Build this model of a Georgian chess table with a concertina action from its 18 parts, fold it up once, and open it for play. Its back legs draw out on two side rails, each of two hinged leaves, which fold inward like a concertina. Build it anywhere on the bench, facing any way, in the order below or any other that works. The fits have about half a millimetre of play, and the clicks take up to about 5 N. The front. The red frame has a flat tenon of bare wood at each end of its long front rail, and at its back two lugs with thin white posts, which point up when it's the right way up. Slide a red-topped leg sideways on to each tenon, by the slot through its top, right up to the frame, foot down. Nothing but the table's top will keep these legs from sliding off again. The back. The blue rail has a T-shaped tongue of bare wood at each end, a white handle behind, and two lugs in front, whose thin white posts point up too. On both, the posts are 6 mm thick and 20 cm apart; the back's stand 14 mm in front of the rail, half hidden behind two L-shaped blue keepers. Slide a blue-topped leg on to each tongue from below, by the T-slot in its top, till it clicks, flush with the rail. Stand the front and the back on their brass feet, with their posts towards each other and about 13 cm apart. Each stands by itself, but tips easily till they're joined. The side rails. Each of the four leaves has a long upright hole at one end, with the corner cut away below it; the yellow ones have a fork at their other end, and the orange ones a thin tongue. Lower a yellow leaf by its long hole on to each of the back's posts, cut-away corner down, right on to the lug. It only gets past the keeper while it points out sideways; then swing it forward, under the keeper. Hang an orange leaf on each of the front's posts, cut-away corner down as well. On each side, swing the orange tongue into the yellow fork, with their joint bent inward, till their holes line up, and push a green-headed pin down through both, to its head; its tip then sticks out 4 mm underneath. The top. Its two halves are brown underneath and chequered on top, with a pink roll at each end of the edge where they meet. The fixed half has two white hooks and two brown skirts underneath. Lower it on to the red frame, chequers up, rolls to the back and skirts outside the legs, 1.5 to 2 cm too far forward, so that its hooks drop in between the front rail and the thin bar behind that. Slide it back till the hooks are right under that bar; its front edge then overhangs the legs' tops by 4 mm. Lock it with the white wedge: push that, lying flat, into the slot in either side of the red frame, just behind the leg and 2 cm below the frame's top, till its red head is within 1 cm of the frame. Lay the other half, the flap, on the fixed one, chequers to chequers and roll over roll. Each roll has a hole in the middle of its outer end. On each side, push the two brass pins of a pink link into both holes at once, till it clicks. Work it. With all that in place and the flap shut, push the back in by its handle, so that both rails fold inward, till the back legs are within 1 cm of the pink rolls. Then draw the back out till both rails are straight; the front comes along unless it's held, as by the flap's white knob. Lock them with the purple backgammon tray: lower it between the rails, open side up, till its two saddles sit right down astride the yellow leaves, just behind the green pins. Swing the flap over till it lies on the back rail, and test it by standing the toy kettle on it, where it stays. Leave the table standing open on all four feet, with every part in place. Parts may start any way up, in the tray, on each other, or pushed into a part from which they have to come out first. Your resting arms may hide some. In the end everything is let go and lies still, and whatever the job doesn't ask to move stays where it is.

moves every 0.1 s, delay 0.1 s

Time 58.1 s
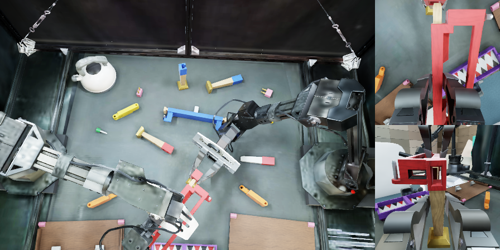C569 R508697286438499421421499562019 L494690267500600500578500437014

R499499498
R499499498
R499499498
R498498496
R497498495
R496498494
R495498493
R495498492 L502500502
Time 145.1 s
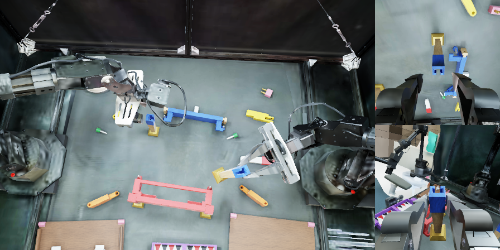C569 R535668289409504458458477588022 L473693333528596496515500599043

R484511528498513496490
R486513528498513495490
R486515531497514494490
R489514527498512495490
R491516528498512494490
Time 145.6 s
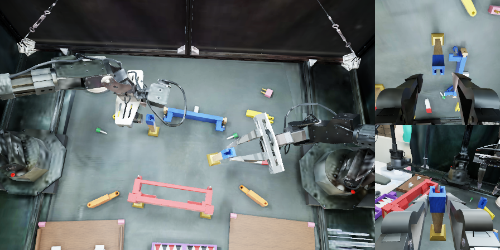C569 R529674301403511477476486596022 L473693333528596496515500599043

R492519530497513493490
R493516526498512494490
R495519526498512493490
R496522528497513492490
R497518523498510493490
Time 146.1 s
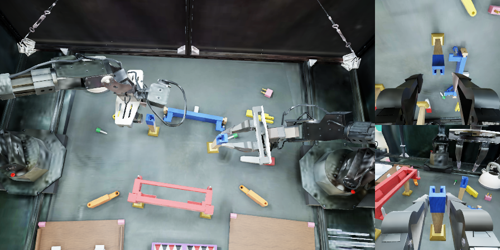C569 R526683313402521495494494600022 L473693333528596496515500599043

R498518521498510493490
R500518521498510493490
R501518519498509493490
R500512513499506496490
R500509510500504497490
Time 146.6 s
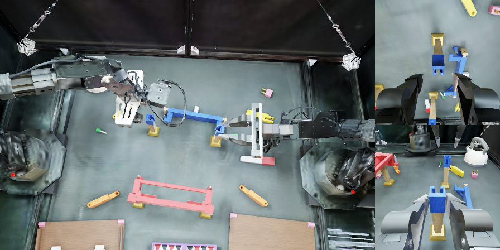C569 R526693322406532508509500600022 L473693333528596496515500599043

R500508508500503497490
R501507507500503497490
R501506506501502498490
R500502504
R500502502
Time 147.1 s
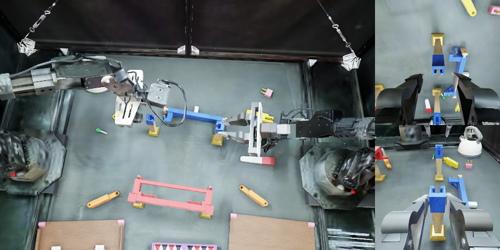C569 R527697326408537513514502599022 L473693333528596496515500599043

R500504500
R500505500
R500505499
R501503499
R502501498
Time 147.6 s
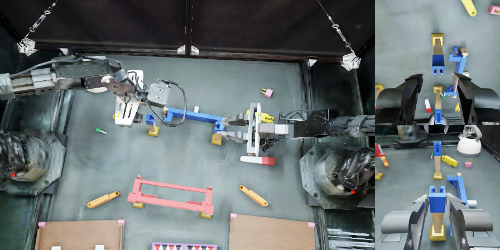C569 R527700326408537513515501599022 L473693333528596496515500599043

R502500498
R502499498
R502500497
R502500497
R501499498
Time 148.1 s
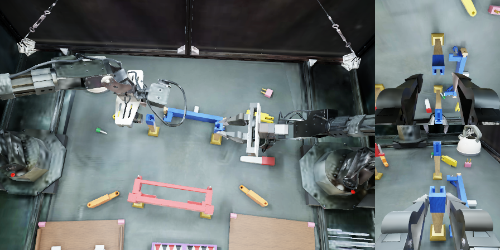C569 R527700327408536513515501599022 L473693333528596496515500599043

R501499498
R501500498
hold
hold
hold
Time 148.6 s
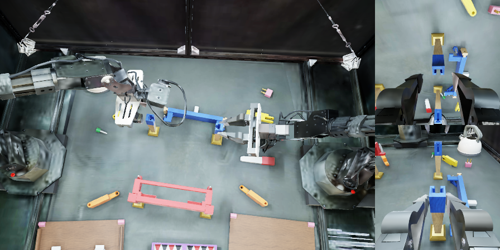C569 R527700326408536513514500599022 L473693333528596496515500599043

hold
R500503501
R500505502500501501490
R500507501
R500507501
R499506501
R500506500
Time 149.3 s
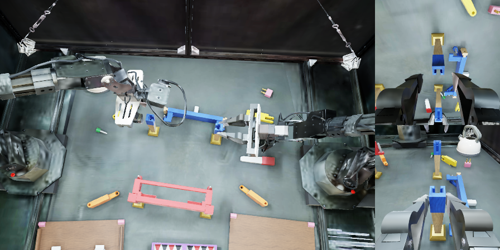C569 R527701327407535514515500599022 L473693333528596496515500599043

R500504499
R500504500
R500504499
R500504498
R500503499
R500503499
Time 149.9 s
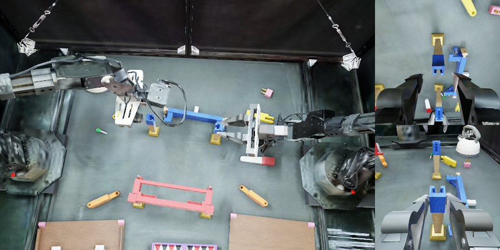C569 R527702327407534514515500599022 L473693333528596496515500599043

R500502499
R500502499
R500502499
R500502499
R500502499
R500502499
R500502499
R500502499
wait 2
R500502499500499499522 L512495508500500500492
R500502499500499499522 L524490515500501501492
R500501499499500500519 L521492514500501501495
R504493501 L522492517
R510490500 L527491520
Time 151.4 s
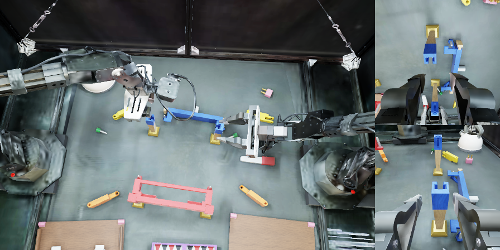C569 R527704326408537513514500599043 L480690337527596496515500599036

R515490500 L532489524500501501500
R512493503 L522492517
R516493503 L522500517
R522491501 L525506520501502500500
R524490502 L527509522
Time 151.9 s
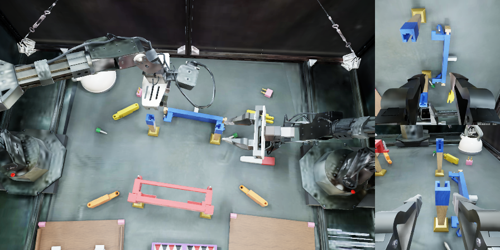C569 R532701325407536512513501599043 L491689344526596495516500599036

R516493502 L517514516
R508497502 L509517509
R503499502 L504517504
R502499503 L502516502
R502500503 L499516500
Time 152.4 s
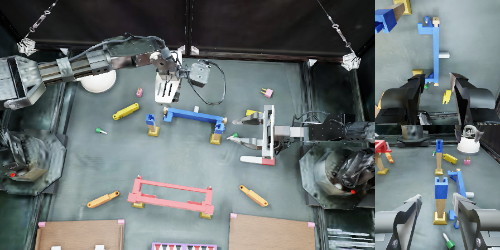C569 R536699324407535513514500599043 L498695349527596496517499598036

R502500502 L498513500
R501499502 L498512500
L498512500
L498512500
L498511500
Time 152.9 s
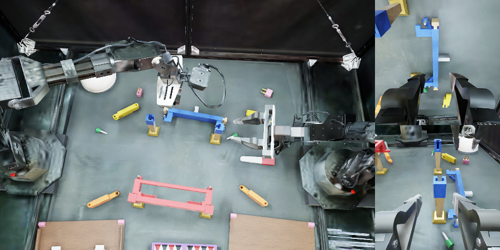C569 R537699325407535513515501599043 L498699349527596496518499598036

L498508499
L498505499
L497504499
L497503499
L497502499
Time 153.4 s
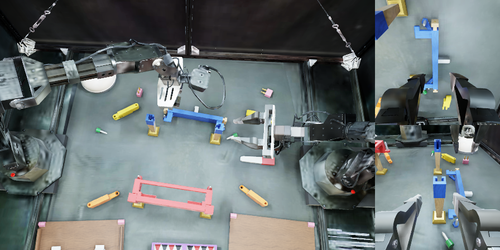C569 R537699325407535513515501599043 L498701349527596496517499598036

L498501500
hold
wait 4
L499512500
L499525500
L500537499
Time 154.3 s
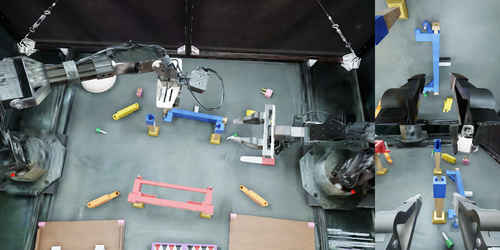C569 R537699325407535513515501599043 L497704349526596496518499598036

L500541498
L500537498
L502531498
L504526498
L504522498
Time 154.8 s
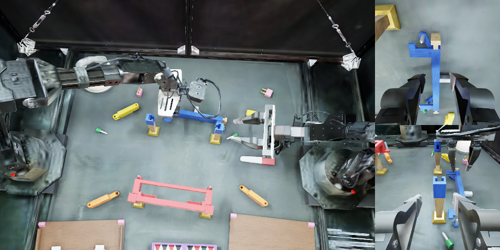C569 R537699325407535513515501599043 L498718349527596496518499598036

L504516497
L503514497
L503512496
L503512496
L503509496
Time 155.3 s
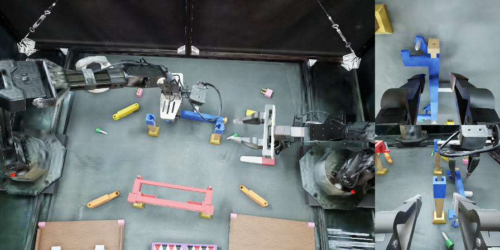C569 R537699325407535513515501599043 L499724349527596496517499599036

L503508495
L504508495
L504510495
L503507495
L503504495
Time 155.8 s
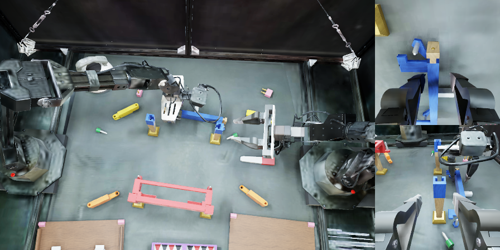C569 R537699325407535513515501599043 L499727349526596496517500599036

L502502495
L502502495500501501464
L502502495500501501464
L503501495500501501477
L502500497500501500486
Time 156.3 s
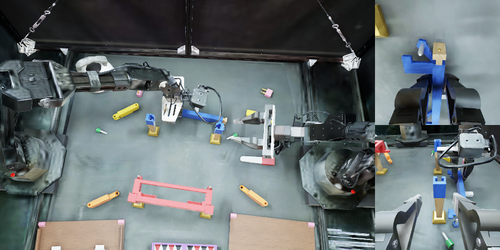C569 R537699325407535513515501599043 L499728349526596496517500599014

L503500497500501500486
L503500498500500500486
L502501498
L501501498
hold
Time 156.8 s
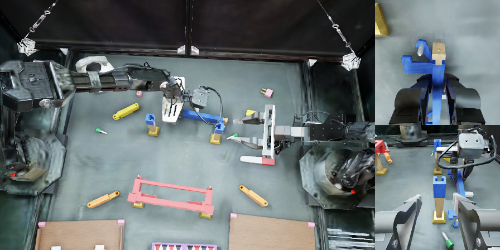C569 R537699325407535513515501599043 L499728348526597496518500598014

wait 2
R495488494504496503500
R489474489508491507500
R485465483510488510500
R484461480511487511500
R487469482509490508500
R489468481509490508500
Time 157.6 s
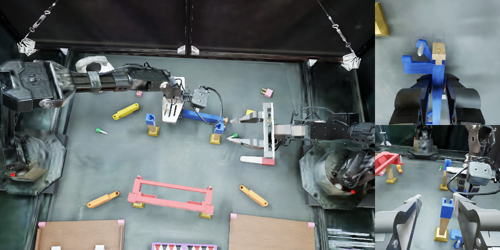C569 R533688320403525506504490599043 L499728348526597496517500598014

R490466479510489509500
R491470481509490508500
R492468479509490509500
R493465476510489510500
R494469479509490509500
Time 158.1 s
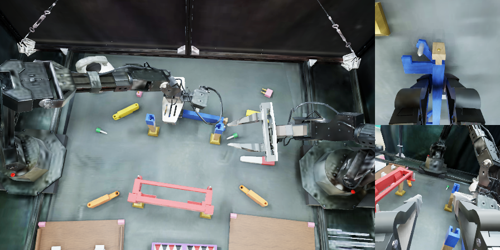C569 R530676313401514495492477597043 L500728348526597496517500598014

R496467476511489509500 L500491500
R497461472513487511500 L500481500
R500457467514486513500 L502464502500501497490
R503457465514486513500 L504446508501500493490
R506457463515486513500 L506428514502499488490
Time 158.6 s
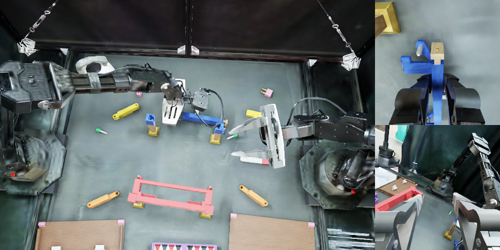C569 R529661302402502480481460590043 L499725345524597494518502598014

R508457464515486513500 L506421517502499484490
R511458463516486514500 L504417519503499482490
R514459463515486514500 L501417520503498482490
R514465467514488512500 L498426517503499484490
R514470471512490511500 L496434514503499486490
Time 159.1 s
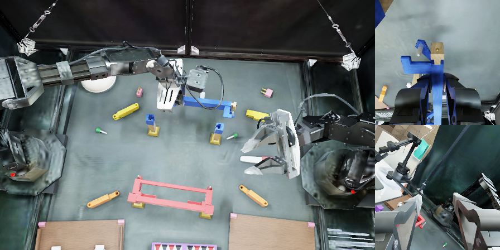C569 R534645287409492460474438574043 L502698347542591493519498598014

R513473474511491510500 L494440513503499487490
R509481482507494507500 L495455513503499490490
R510482482508494507500 L496455510503500490490
R512481480509493508500 L496451508503501489490
R515478476510491509500 L496444506504501487490
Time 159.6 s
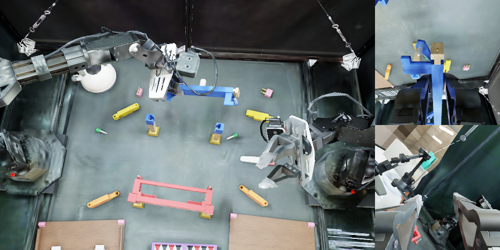C569 R539637278414488450473426562043 L502681347553585493521495598014

R509495477509490504500 L505449498504505486490
R503513479507490497500 L514458490504509487490
R498520483505491495500 L516468488503510489490
R494528488502493491500 L518473483503511490490
R492534491500494489500 L520476481503511490490
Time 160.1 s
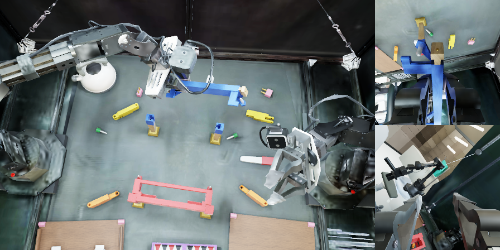C569 R541640270421495438466421551043 L506668341564576488531489594014

R492540493499494487500 L522480480503511491490
R494543492499493486500 L521482481503510491490
R497544491499493485500 L519482482503510492490
R498541490499493486500 L517483485503509492490
R501542489499493486500 L510486495502505494490
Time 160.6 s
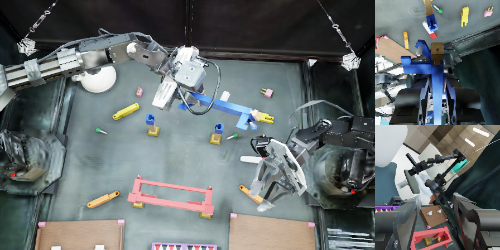C569 R539656268427508432447431548043 L515663329568570478547483587014

R503543488498493486500 L504488503501501496490
R504530491499495490500 L501490508501499497490
R498520507506497495514 L500490510501499497490
R491515523512498499514 L500491509
R489509524511500501509 L500491510
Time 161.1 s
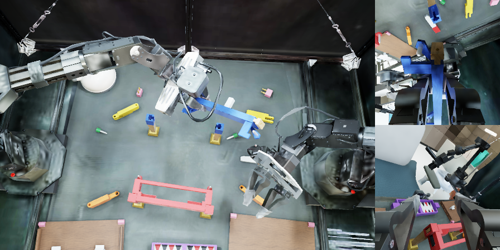C569 R540670266435521427433439542052 L517662326569568475550481585014

R490507529511500501500 L499493509
R492508532513499501500 L499494508
R491510539515500500500 L499496504
R493511541515500499500 L499497501
R496512541514500499500 L499498499
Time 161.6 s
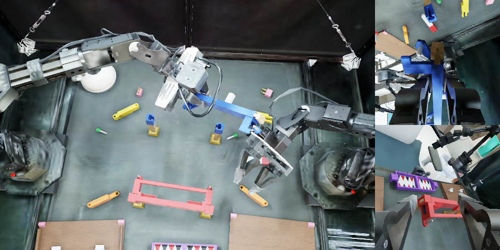C569 R537675280436535432432434531057 L517660328570567476549480585014

R498512542514499498500 L499498500
R498508530510499499500 L499498500
R500506530510500499500 L499498500
R503507533511500498500 L499498499
R505510541512500497500
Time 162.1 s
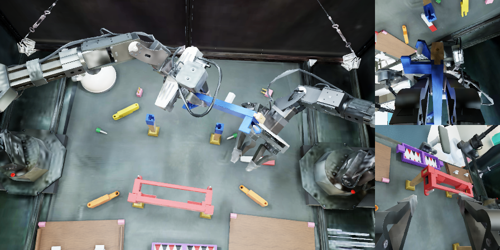C569 R537680295438549439428433520057 L517660328570567476549480585014

R503507531509500498500
R501501532508500499500
R500497536508500500500
R499496544509501500500
R499497532506501500500
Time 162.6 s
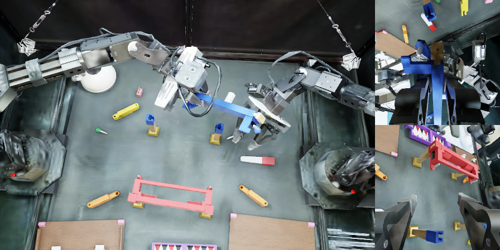C569 R540683310440559445425435512057 L517660328570567476549480585014

R494488528504501502500
R488479528503501505500
R485474534503502506500
R489480526502502505500
R489478526502502505500
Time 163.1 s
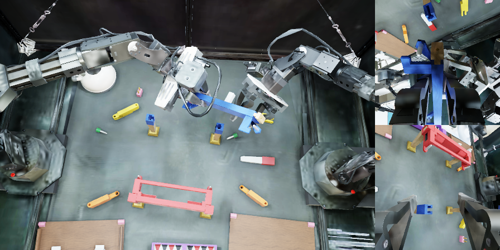C569 R538678322438560449426433511057 L517660328570567476549480585014

R488474529502502506500
R487469534502503507500
R490476525502502506500
R489471516500501508500
R486462511499500510500
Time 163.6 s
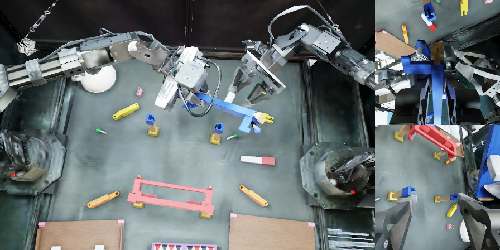C569 R534670333433556451431429512057 L517660328570567476549480585014

R485456510499500512500
R489467508499500509500
R492470500498497509500
R493471494497495509500
R494472492497494509500
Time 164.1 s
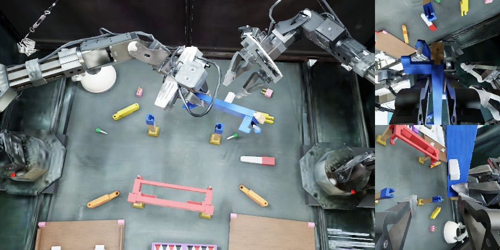C569 R530658335429546447439422514057 L517660328570567476549480585014

R494475492497495508500
R494479493498496506500
R496484491498495505500
R497488489498493505500
R498489489499493505500
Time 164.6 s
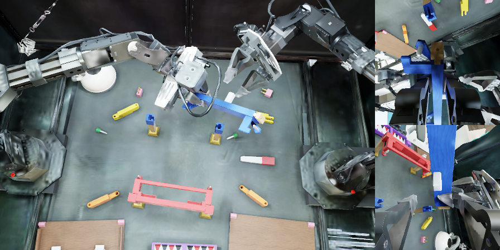C569 R529651333430538440443419515057 L517660328570567476549480585014

R498489489499493505500
R498489489499493505500
R498490489499493505500
R498490492500495504500
R498492495501497503500
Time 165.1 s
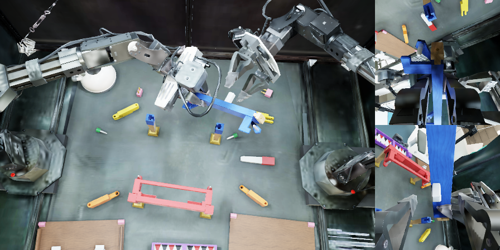C569 R530650329434534432444418514057 L517660328570567476549480585014

R497492497502498503500
R497493497502499503500
R497493498502499503500
R497493498502499503500
R498494498501499503500
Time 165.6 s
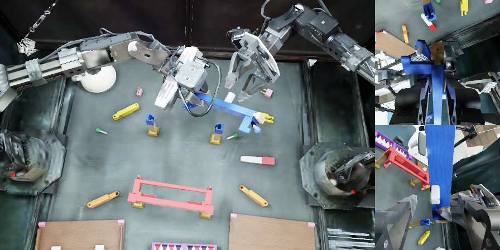C569 R529649328435533431444418513057 L517660328570567476549479585014

R499496499
R500498499
hold
hold
hold
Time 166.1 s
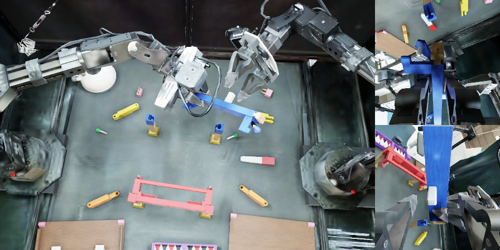C569 R529648328435532431446417512057 L517660328570567476549479585014

hold
R495502493
R491505488
R489506486
R491507488
R493507491
R495507493
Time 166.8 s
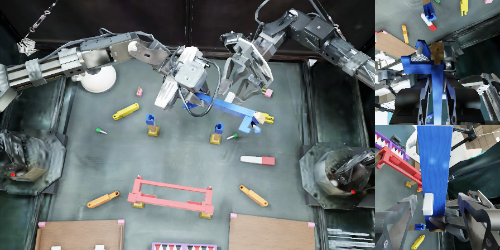C569 R525649324435533431447416510057 L517660328570567476549479585014

R496507494
R496506494
R496506493
R496507493
R497506495
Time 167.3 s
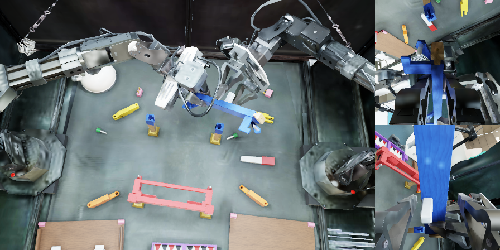C569 R523650321435533431447416510057 L517660328570567476549480585014

R499505497
R500503499
R501503499499500499460
R501504499499500499460
R501504499499500499460
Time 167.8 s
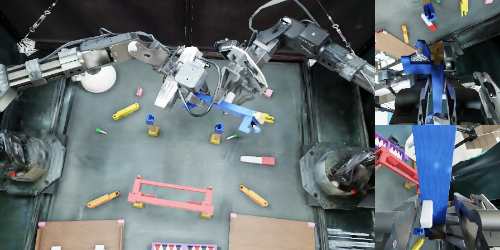C569 R522651320435533431447416510040 L517659328570567476549479585014

R500502501499501500464
R500502500499501500464
R500501500499501500464
hold
hold
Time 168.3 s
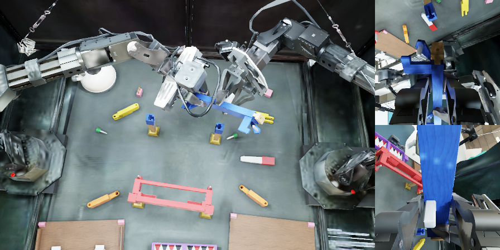C569 R522651320435532431447416511036 L517659328570567476549480585014

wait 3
L501501501500500500515
L501500501500500500515
L501501501500500500512
hold
hold
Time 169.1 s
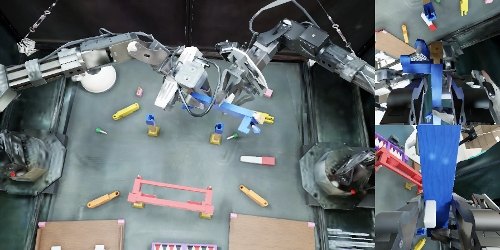C569 R522651320435532431447416512036 L517660328570567476548480585027

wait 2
L491491503
L483485505
L477476507
L474472506
R491507504501495504490 L468476500502501500500
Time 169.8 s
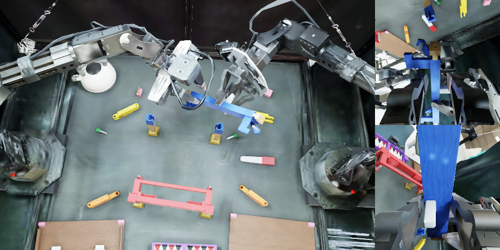C569 R522651320435532431447416512036 L512656330570567476548480585027

R484513508501490507490 L463478494503501501500
R485511507501491507490 L470487492503501502500
R485511504500491507490 L468491491503501502500
R484512503500491509490 L464494490502501503500
R482515504500490509490 L458492489503501503500
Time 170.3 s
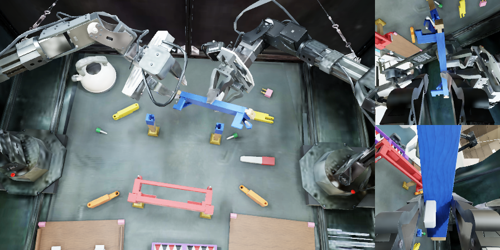C569 R517657324440527425452412507036 L500647329569568477550477583027

R487509502501492507490 L468495492502501503500
R485514503500491509490 L468498492502501504500
R482520504500489513490 L464500491502501504500
R485519502500491510490 L470501492502501504500
R485521501499491511490 L483503496
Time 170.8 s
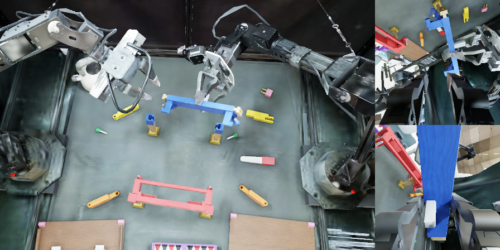C569 R511666327447519417463407502036 L485642326567571479552474581027

R484524501499490513490 L493507498
R486521500499491511490 L496508499
R488520499499492511490 L497508499
R490518499499493511490 L498505499
R491518498499494510490 L499503499
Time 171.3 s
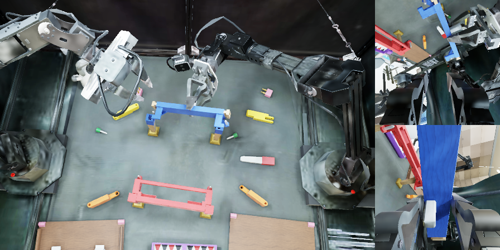C569 R505677328455510411477403501036 L482643326566573480553475581027

R493511498500495508490
R495508497500496507490
R496506497500497507490
R497505497500497506490
R497503497500497505490
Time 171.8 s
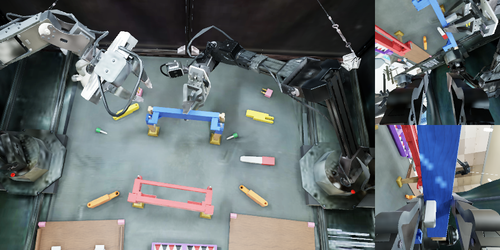C569 R503685328459504409485401503036 L482644326565573480553475581027

R498500497501498504490
R499500497501498503490
R499500497501499503490
R499502498501499503490
R499501498502499502490
